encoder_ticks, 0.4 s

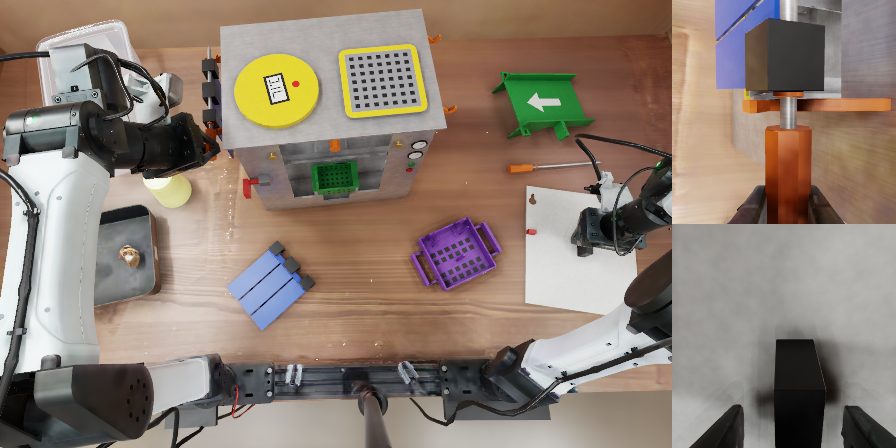R joints -40 111 69 -48 0 -31, 255 -470 25, 0 -1 -100, -17 -99 1, 39. L joints 5 89 87 -66 25 -7, 356 225 247, 40 -39 -83, 6 -89 45, 15. Camera 64 30 783, 30 0 -96, -2 -100 -1
1592,3308,2838,1496,2047,1696,39,2109,3060,3040,1301,2336,1970,15

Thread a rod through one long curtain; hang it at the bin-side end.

1592,3308,2838,1496,2047,1696,38,2109,3074,3041,1293,2335,1976,0
